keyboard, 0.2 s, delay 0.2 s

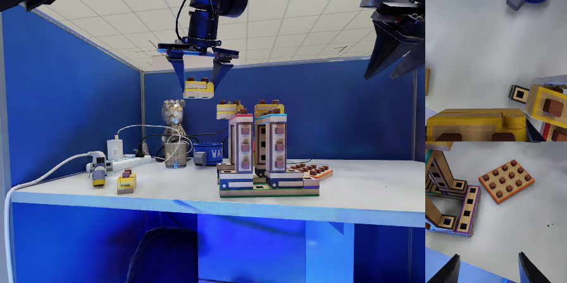R 267 -89 304, -13 64 76, 98 0 18, 45. L -32 -103 446, -13 86 49, 94 -4 33, 63. Camera 124, 0 4 100, 100 1 0

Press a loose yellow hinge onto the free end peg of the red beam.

L> d20 f1 s16 e5 j1 x13
